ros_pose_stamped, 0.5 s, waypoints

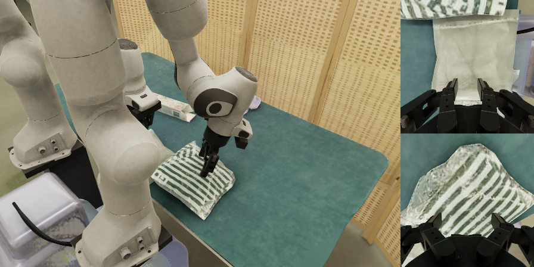R 272 -231 66, -26 21 -94, -67 -75 2, 85. L 201 3 83, 2 2 -100, -100 -5 -2, 34. Camera -196 -708 721, 54 56 -62, 72 -69 0
right_pose: {position: {x: 0.2722, y: -0.2312, z: 0.0657}, orientation: {x: -0.920, y: 0.353, z: 0.160, w: 0.053}}
right_gripper: {position: 0.0848}
left_pose: {position: {x: 0.2009, y: 0.0035, z: 0.0832}, orientation: {x: -0.725, y: 0.688, z: -0.001, w: 0.015}}
left_gripper: {position: 0.0340}

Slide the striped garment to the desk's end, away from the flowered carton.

right_pose: {position: {x: 0.2821, y: -0.2324, z: 0.0297}, orientation: {x: -0.922, y: 0.346, z: 0.162, w: 0.065}}
right_gripper: {position: 0.0850}
left_pose: {position: {x: 0.1987, y: -0.0249, z: 0.0532}, orientation: {x: -0.727, y: 0.686, z: -0.003, w: -0.003}}
left_gripper: {position: 0.0000}
